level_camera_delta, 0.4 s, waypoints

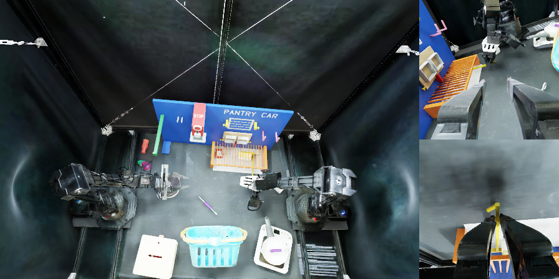R 278 1218 375, 6 94 35, -99 0 15, 4. L -55 1061 313, 100 5 0, -1 27 -96, 25. Camera 1244, 4 89 45, 100 -5 0

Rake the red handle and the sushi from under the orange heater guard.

R500496445497500500496 L500500500500500500501
